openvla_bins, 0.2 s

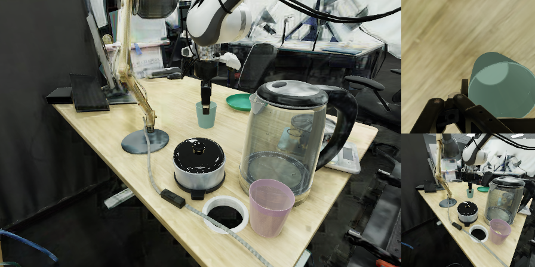R 21 -87 730, 2 87 49, -5 49 -87, 74. Camera 349, -2 -87 -49

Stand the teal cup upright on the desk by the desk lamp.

127 130 129 128 128 128 255
